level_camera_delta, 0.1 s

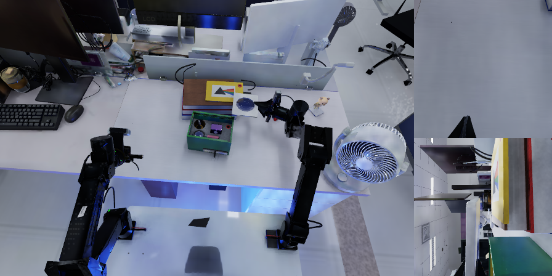R 239 791 666, -89 1 46, 0 100 -3, 6. L -291 776 416, 4 71 70, 100 1 -6, 0. Camera 932, 2 85 52, 100 -2 0

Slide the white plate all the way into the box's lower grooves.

R505497463503500500494 L500500500500500500500
